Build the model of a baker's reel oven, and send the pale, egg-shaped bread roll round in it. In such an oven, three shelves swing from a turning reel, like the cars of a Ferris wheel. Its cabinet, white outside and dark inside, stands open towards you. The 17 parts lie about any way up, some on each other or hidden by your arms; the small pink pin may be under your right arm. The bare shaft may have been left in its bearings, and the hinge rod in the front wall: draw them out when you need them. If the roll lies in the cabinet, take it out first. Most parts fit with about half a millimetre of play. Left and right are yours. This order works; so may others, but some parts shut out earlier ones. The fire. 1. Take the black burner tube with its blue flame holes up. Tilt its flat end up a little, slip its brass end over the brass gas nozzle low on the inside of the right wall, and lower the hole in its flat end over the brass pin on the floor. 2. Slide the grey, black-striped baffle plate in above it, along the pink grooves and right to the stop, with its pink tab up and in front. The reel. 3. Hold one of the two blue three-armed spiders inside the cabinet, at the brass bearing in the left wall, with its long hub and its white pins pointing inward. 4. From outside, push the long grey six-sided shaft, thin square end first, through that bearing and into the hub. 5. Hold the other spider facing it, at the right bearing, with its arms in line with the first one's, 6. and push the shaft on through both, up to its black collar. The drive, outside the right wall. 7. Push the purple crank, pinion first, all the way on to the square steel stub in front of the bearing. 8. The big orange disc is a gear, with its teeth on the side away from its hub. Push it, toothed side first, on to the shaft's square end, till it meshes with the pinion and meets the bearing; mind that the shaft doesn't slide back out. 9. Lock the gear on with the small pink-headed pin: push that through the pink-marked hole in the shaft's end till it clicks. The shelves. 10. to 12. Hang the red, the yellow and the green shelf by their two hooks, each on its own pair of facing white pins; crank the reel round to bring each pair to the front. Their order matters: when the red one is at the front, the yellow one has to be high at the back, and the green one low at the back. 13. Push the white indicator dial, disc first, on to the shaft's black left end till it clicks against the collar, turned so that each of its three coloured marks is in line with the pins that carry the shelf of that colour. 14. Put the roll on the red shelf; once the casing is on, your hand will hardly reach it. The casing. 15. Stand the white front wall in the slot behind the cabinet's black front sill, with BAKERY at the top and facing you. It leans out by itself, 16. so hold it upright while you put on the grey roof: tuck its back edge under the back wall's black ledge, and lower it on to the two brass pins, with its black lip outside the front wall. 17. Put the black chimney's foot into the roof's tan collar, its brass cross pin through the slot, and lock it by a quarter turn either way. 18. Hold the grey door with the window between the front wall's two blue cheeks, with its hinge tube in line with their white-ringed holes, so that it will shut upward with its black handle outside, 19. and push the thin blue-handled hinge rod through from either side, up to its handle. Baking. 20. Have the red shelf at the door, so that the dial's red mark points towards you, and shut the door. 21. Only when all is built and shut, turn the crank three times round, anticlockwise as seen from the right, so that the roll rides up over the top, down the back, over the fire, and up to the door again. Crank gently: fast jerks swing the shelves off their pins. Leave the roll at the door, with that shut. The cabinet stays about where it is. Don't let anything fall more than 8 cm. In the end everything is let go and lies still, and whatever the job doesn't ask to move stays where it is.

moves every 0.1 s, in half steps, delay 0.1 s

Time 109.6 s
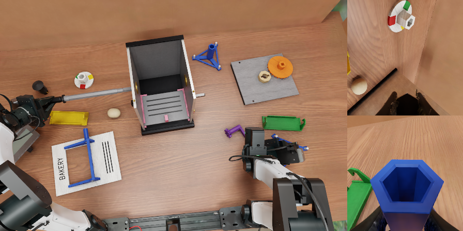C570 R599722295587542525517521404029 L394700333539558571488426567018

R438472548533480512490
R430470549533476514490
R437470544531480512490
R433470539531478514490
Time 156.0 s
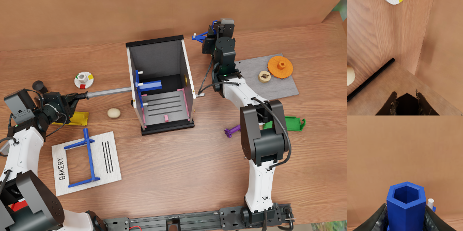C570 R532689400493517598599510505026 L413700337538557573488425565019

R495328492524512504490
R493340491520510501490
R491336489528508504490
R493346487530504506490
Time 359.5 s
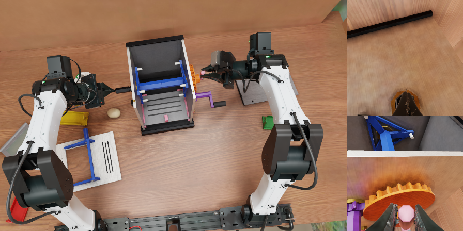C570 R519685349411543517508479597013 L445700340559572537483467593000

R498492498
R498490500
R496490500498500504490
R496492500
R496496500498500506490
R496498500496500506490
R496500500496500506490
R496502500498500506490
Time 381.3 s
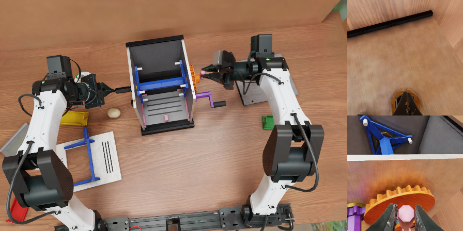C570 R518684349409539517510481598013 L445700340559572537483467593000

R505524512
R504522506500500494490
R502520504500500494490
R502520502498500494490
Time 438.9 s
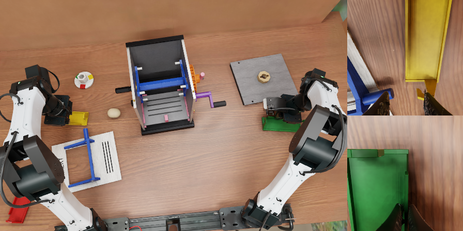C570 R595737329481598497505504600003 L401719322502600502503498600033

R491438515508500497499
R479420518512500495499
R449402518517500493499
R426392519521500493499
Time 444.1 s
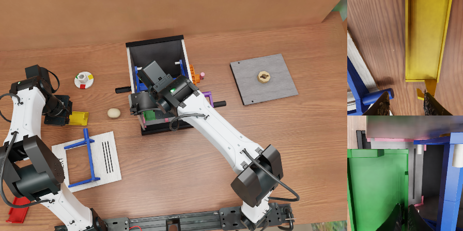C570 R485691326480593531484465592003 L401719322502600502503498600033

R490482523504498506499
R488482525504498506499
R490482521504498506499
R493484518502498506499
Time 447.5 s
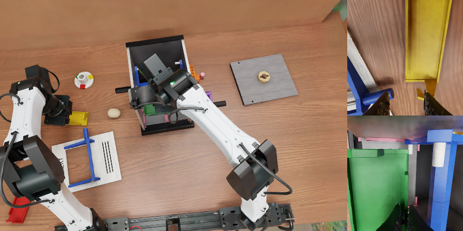C570 R484691330479593531483465592003 L401719322502600502503498600033

R487472515505500512499
R489474513505500510499
R487474513505498510499
R487476511505498510499
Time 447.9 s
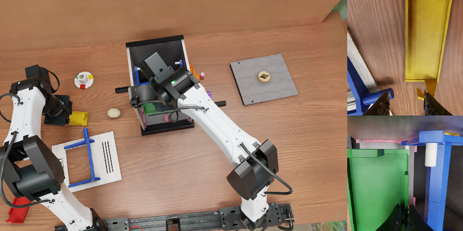C570 R484690331477592532484464592003 L401719322502600502503498600033

R491482509504500506499
R494486506
R496492504502500502499
R498494502
R498494504
R498494504
R498494504
R498494504
R498494504
R498494504
R498494504
R498494504
R498494504
R498494504
R496494504
R496494504
R496494504
R498494504
R496494504
R496494502
R498494504
R498494504
R496494502
R496494504
R498494504
R498494504
R496494504
R496494502
R496494504
R495492508
R495492512
R492490522
R492488529
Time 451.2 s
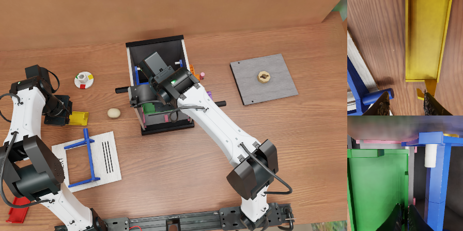C570 R484690332477592532484464592003 L401719322502600502503498600033

R494486532
R494486532
R490486531
R490486531
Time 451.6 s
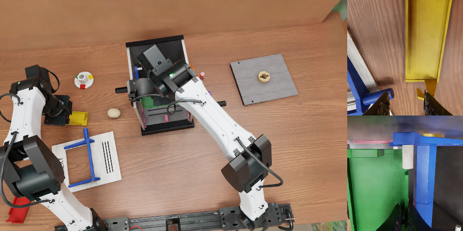C570 R483689336477592532485464592003 L401719322502600502503498600033

R492488527
R492490522
R493492518
R493492516
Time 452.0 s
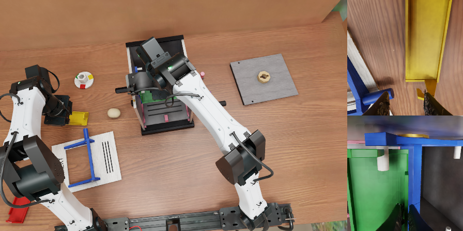C570 R482688340478592533485464592003 L401719322502600502503498600033

R495498512
R495504510
R495508510
R495510510
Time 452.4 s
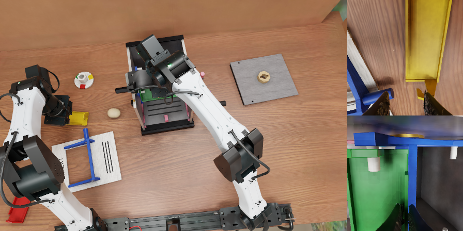C570 R482688341478592533485464592003 L401719322502600502503498600033

R495516508
R498520506
R500524502
R500520500
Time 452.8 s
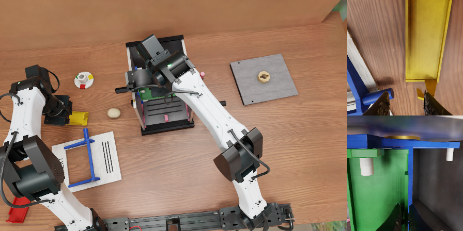C570 R481689343477591534485462591003 L401719322502600502503498600033

R500514500
R500510500
R500510498
R500508498
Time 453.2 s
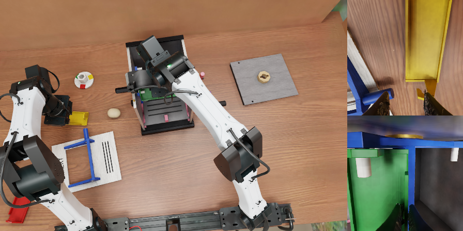C570 R481690343477591533485463592003 L401719322502600502503498600033

R500506500
R500504502
R500504500
R502504502
R500504502
R500504502
R500504502
R500504502
R500504502
R500504500
R500504500
R500504500
R500504500
R500504500
R500504500
R500504500
R500504500
R502504500
R500504500
R500504500
R500506500
R500506500500498500518 L500506502
R500506500500498500518 L498512502
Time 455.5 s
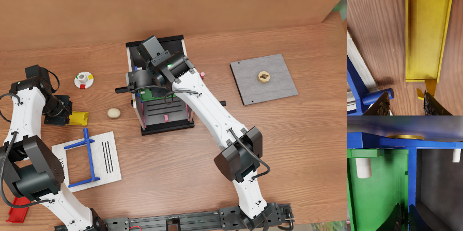C570 R481690343476591533484463592005 L401719322502600502503498600033

R502504498498498500512 L498524502
L496538500498500502500
L496552498
L494562496494498502500
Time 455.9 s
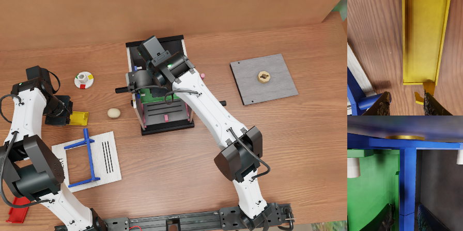C570 R481691343475591532484463592019 L401721323501600504503496600033

R502500496 L494566494492498501500
R502498496 L497572492490498501500
R505496492 L497566490490500501500
R505494488 L499560490490500501500
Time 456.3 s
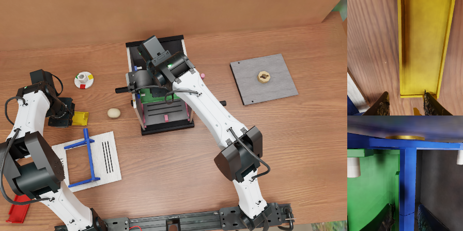C570 R481691343475591532484463592019 L400727324500600505503495600033

R507486482 L499552492492500499500
R510478479 L499550492492498499500
R512458473 L501544490492500499500
R514442469 L501540490492500499500
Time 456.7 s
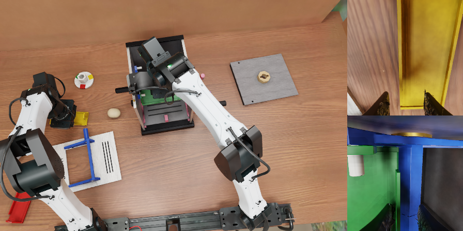C570 R482692342477593530483466593019 L400731324499600504503496600033

R515420465506502504500 L501536490492500499500
R517404465508504507500 L501534492492500499500
R517400463507510513536 L501532492492500499500
R517398461507518517536 L501532492492500499500
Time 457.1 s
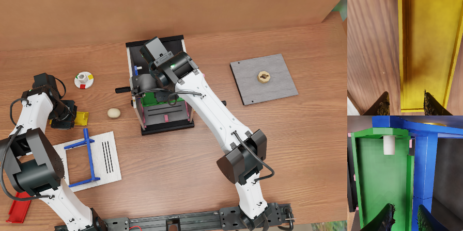C570 R486688337479594527483470594028 L400732324499600504503496600033

R524406448500528522517 L501530492492500499500
R527420438494536526500 L501530492492500499500
R531438428488540527500 L501530492492500499500
R531452426484544529500 L501530492492500499500
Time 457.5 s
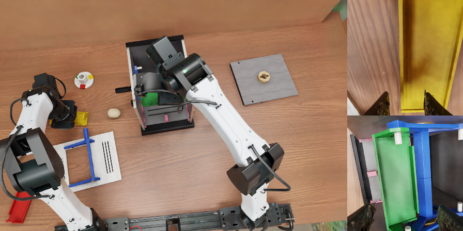C570 R490677330475592529497469595054 L400732324499600504503496600033

R531460426482546529500 L501530492492500499500
R529462426482548531500 L500524494
R531466426480550531500 L500512498
R531470426480550531500
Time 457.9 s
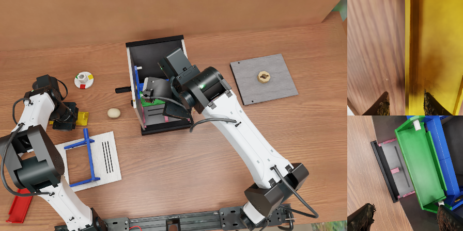C570 R495674318471592526520479596054 L400735322500600501503499600033

R531476438480550529500
R530480446480550529500
R529488466480550527500
R528492478480550527500
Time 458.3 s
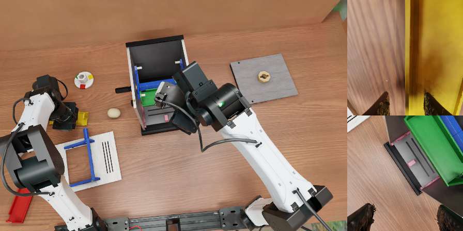C570 R501672309466591524544493590054 L400735323500600501503499600033

R525496492482552527500
R524498498482550527500
R524498502482550527500
R526498502482550525500
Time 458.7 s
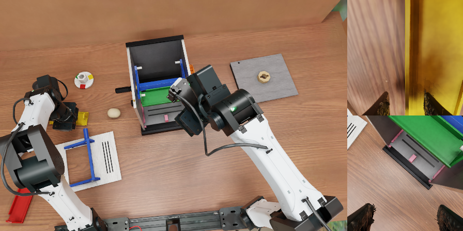C570 R505674309463589525565506576054 L400736323500600500503500600033

R524498502482550525500
R524498500482548527500
R526498500482548527500
R526498500482548527500
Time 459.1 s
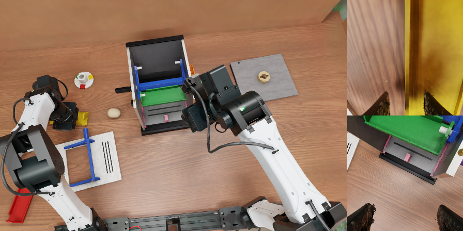C570 R510676312460588526580520556054 L400736323500600500503500600033

R524498500482548527500
R522498498482548527500
R522500498482548527500
R524500498484548527500
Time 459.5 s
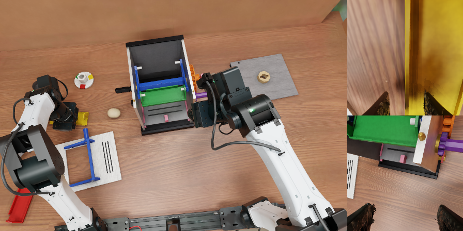C570 R515678313457585529588534533054 L400736323500600500503500600033

R526500498482548527500
R524500496482546527500
R524500498482546529500
R524502496482546529500
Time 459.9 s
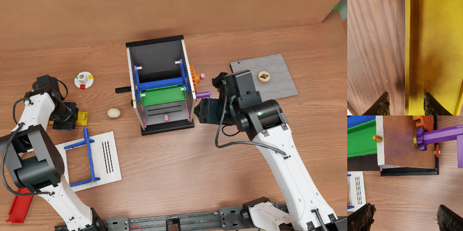C570 R519680314454583532589546508054 L400736323500600500503500600033

R524502496482546529500
R523502494482546529500
R523502494482544529500
R523502494482544529500
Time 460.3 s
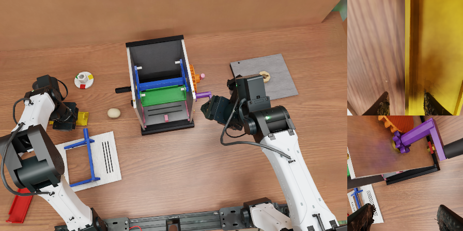C570 R524683315452580535581556482054 L400736323500600500503500600033

R522504498482544529500
R522506498482544531500
R522510504482544531500
R522514508482544531500
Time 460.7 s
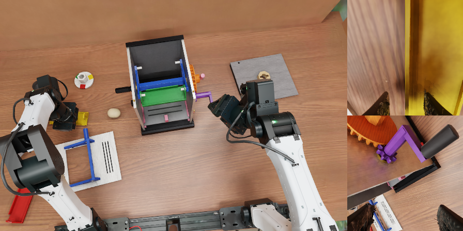C570 R529685316450577539566563460054 L400736323500600500503500600033

R521518516482544531500
R523524520480544531500
R524526522480542531500
R524534522476542532500
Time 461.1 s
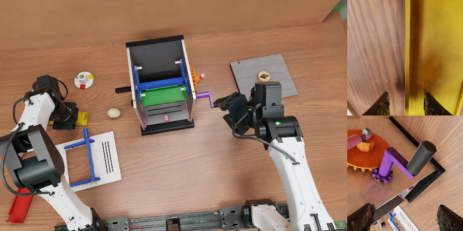C570 R533689320449573546546568442054 L400736323500600500503500600033

R521540520476538530500
R515540517478536528500
R505536516482528523500
R497536516485522519500
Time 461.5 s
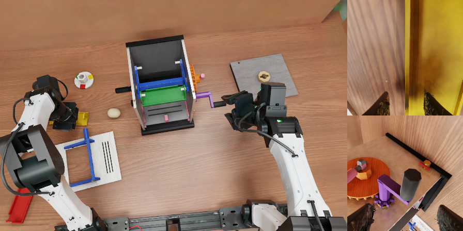C570 R537695325448570549524567430054 L400736323500600500503500600033

R489534515487516513500
R485530511489510509500
R485524509494506506500
R484518503
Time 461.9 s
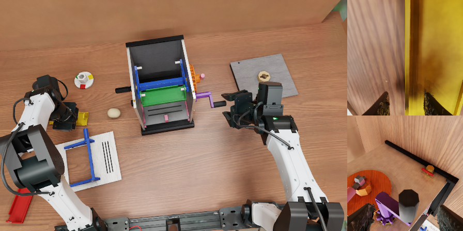C570 R537699329448569551514565426054 L400736323500600500503500600033

R486518501
R486516501
R486518503
R486518503
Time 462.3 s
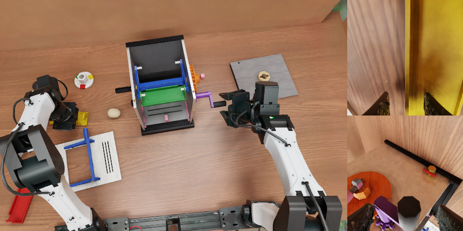C570 R535701330447568551513565425054 L400736323500600500503500600033

R488518503
R490518501
R492514499
R494512498
